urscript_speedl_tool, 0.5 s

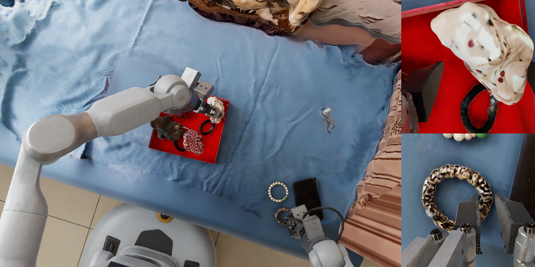R 320 1280 -202, -8 97 25, 95 0 32, 17. L 43 1273 155, 43 90 -8, 79 -42 -44, 72. Camera 1315, 0 100 6, 100 0 0

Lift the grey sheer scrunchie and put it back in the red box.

speedl(in_tool([0.053, -0.007, -0.126, 0.02, -0.03, -0.03]), a=5) # right
rq_move(208) # right
speedl(in_tool([0.006, 0.044, -0.132, 0.14, -0.11, 0.31]), a=5) # left
rq_move(51) # left
